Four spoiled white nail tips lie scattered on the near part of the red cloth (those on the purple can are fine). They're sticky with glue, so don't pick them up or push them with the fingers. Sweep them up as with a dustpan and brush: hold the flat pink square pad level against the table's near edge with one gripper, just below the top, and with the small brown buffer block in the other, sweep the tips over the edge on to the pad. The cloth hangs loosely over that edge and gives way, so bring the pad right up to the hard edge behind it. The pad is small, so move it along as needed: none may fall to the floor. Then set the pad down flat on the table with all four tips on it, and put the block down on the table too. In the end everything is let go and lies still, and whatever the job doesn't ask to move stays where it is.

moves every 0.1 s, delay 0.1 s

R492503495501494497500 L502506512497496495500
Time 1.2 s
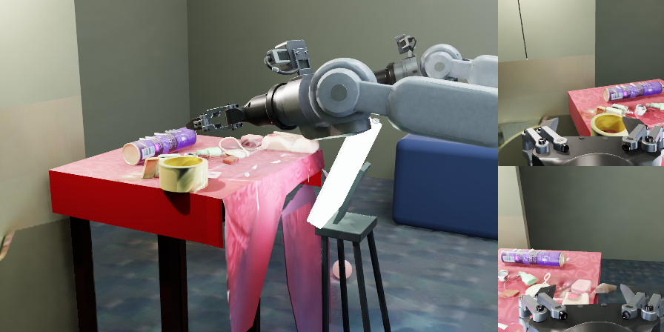C515 R543555621409527530532502595090e693545565 L480551506432527568570499571090e618541426

R483506490503487493500 L503512524494493489500
R479506490504484492492e489494553 L506508537494493488493
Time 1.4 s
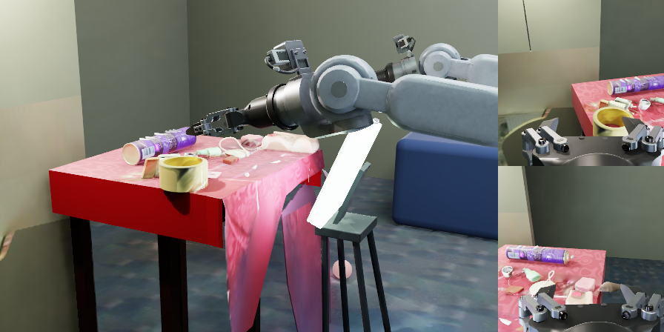C515 R541556619408530525526500597090e693545569 L480554507430534563567497574090e617542428

R479506490504485492492e487491554 L504507535493493489493
R479508489504485491489 L505508536494493488491e434472455
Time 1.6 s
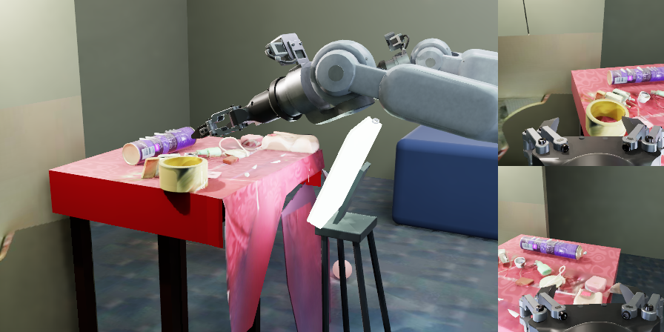C515 R537557617407534516515496599087e690544579 L481557514430543557561495579087e613543431

R478507488504484491493 L507512535491494488495e409454445
R479507490504484492492 L509518535490494487494e409460474
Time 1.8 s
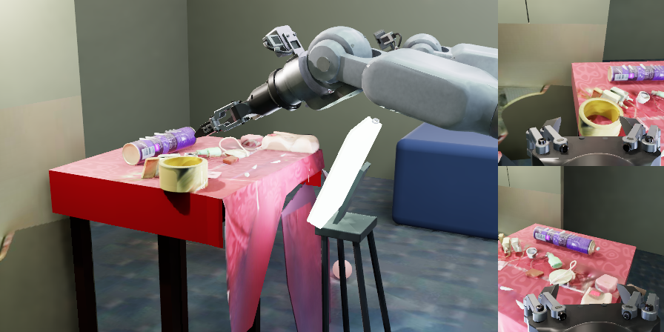C515 R533558614409540506503493600080e687542588 L481558520431550552556492582082e601538424

R479507491504485492494 L510520535489493486500e418471504
R479509491504485491492 L507518534489493486494
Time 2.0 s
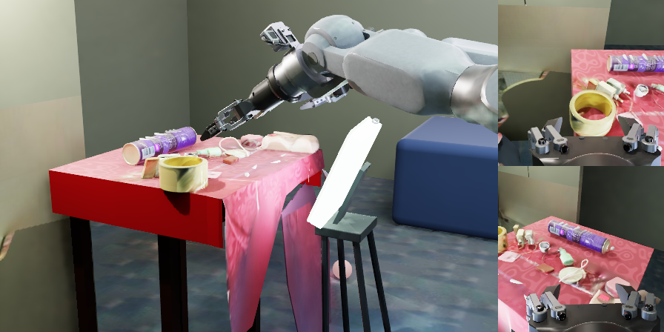C515 R529560611411545496491491599076e682539597 L483562526434560545550492586079e584532420

R479507490504485491494e467478543 L504513534491494488495
R479508492504485491492e466476541 L502511534493493488493e455495547
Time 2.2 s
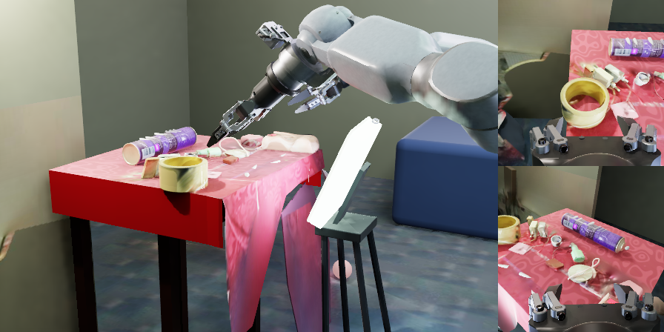C515 R524561608415551488480489597072e676536605 L485565532438570536545493589076e572529426

R480508491504484491494 L502512533493492488495
R479509492505485491492 L501512533492492488494
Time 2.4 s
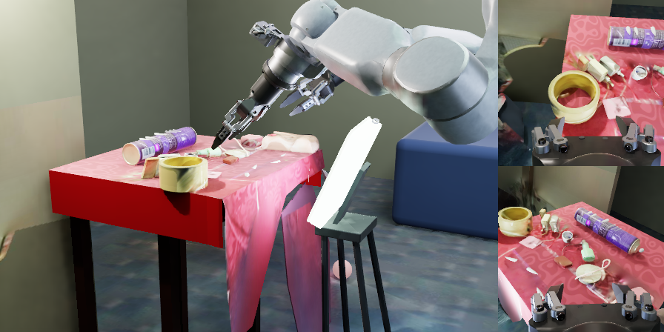C515 R521562606420556479468489594068e668531612 L486568538443577529539494592072e564529436

R479508493505485492495 L504514533493492487500e473495559
R479507492504485492492 L502513531492492487494e474488556
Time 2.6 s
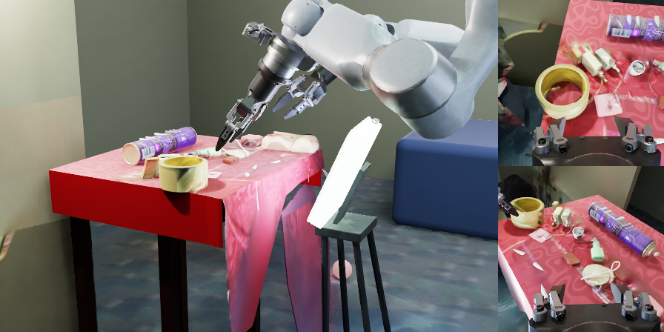C515 R517564604426562473457488589064e660527617 L487571544449583522533496594069e559529448

R479508492504486492494 L501514530492492488500
R478507492504485491492 L500509519495495493500
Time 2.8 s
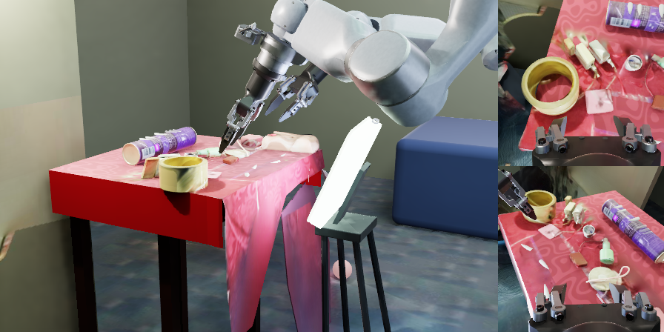C515 R513566601433566466447488584060e651523620 L488574551456589515527498596066e554526459

R478508491504485491494e448471508 L496503504497498498500e478477502
R478507494504486492492 L498501498e483480492
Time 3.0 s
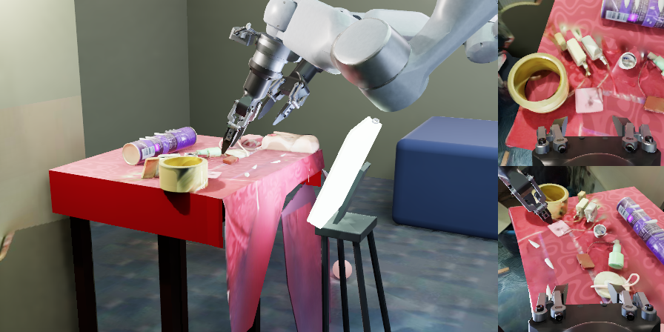C515 R509567598442571461437490577055e641518622 L489575554460591511525499597065e549522464

R480509493504485491494 L496499497
R481508494504486492492
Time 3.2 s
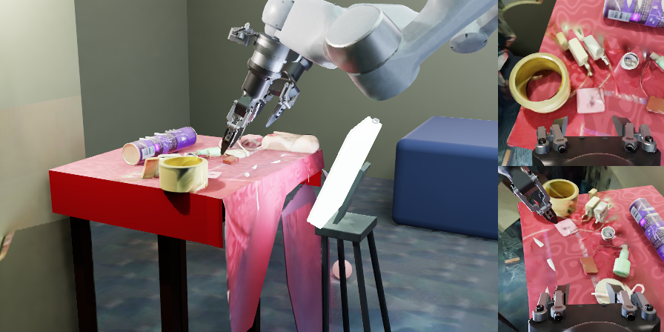C515 R505568596450575456428492569051e631513622 L488575554459591510524500597065e546519463

R483505497504489493495 Le489485493
R487506499503492494500 Le485480492
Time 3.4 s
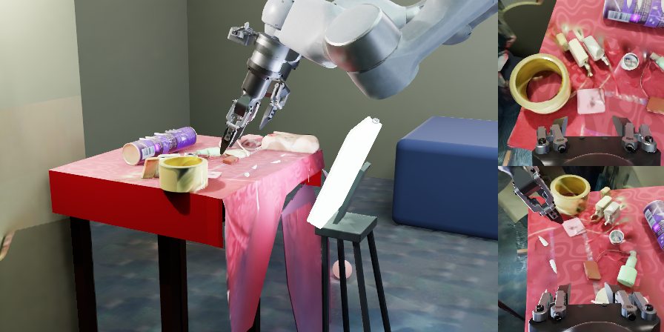C515 R501569594459579454421494561047e620508620 L488575554460591511524499597065e545518462

R492503501502496497500 L497498498
R494503501501497497495
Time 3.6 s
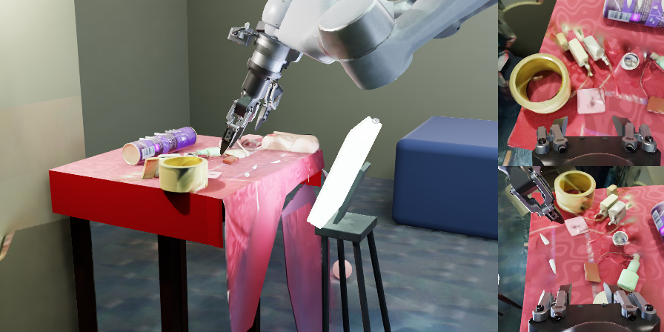C515 R499570593464581453418496556046e614504617 L488575554459591510525500597065e543515461

R495504500501496497495 Le487480493
R492502497502495497500e478481492 Le484475492
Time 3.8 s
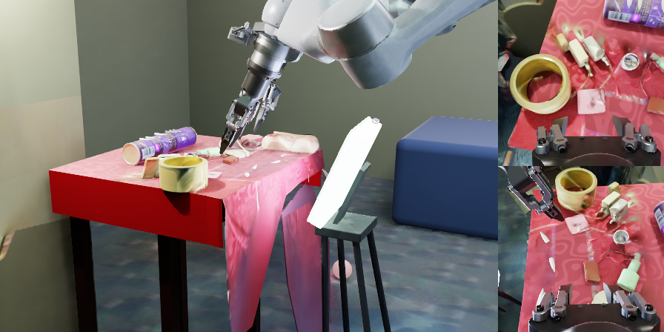C515 R498571593467581452416497554043e610502616 L488575554460591510524500597065e542513461

R494502500502496497500e479480492 L497499497
R494502502503496497500
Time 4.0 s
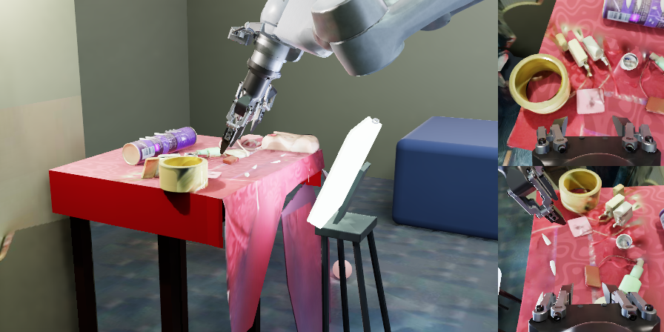C515 R497571592470582452414499551041e606499614 L488575554459591510525500597065e540510460

R494503500501496497500 L501502499e488479494
R496502500501497498500 Le486474494
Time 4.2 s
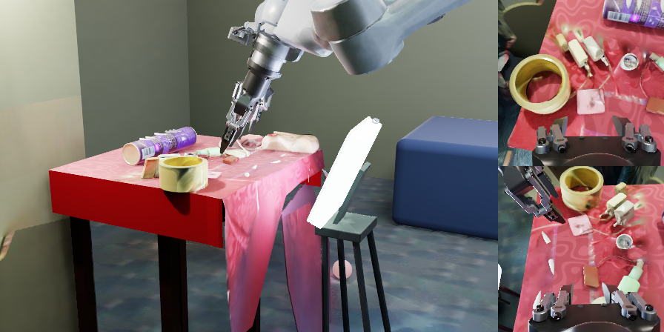C515 R496572591473583452412500548041e602496611 L488575554460591510525500597065e539509460

R499501504 L496498497
R500501504
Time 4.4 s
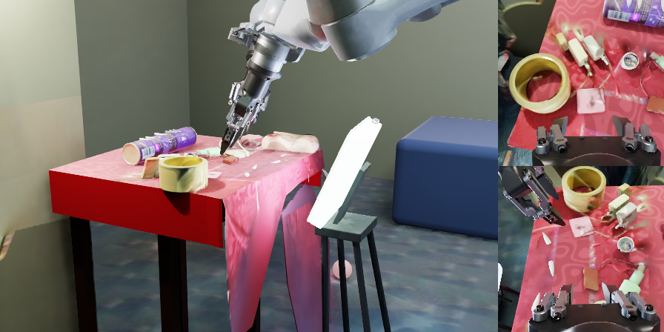C515 R495572591475584452412500547041e599495609 L488575554459591510525500597065e537505459

hold
hold
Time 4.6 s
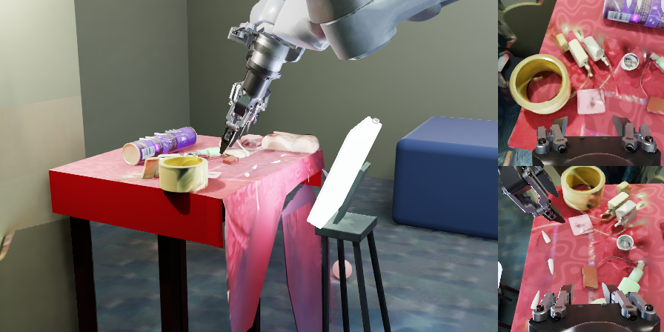C515 R495572592475584452412500547041e599495609 L488575554459591510525500597065e537505459

hold
hold
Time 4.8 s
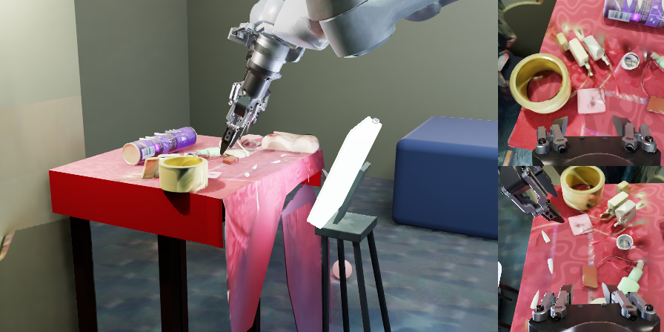C515 R495572592475584452412500547041e599495609 L488575554459591510525500597065e536504459

hold
hold
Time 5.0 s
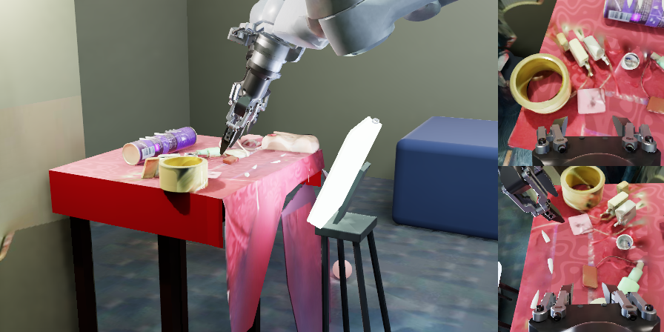C515 R495572592475584452412500547041e599495609 L488575554459591510524500597065e536503459

hold
hold
